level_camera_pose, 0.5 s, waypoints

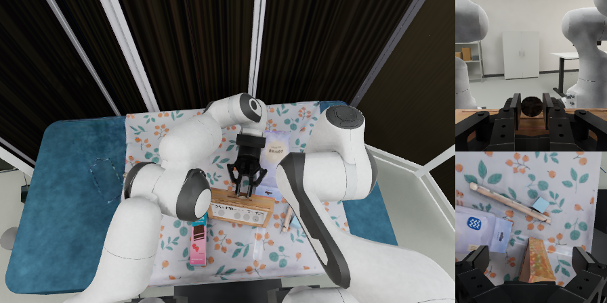R 216 772 293, 1 100 -4, 6 -4 -100, 85. L 40 843 301, -16 0 -99, -99 0 16, 23. Camera 1080, -1 89 46, 100 1 0
R554693323501600496506496400085 L510711325484500401401500516023

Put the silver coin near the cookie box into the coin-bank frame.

L510712325484500401401500516000
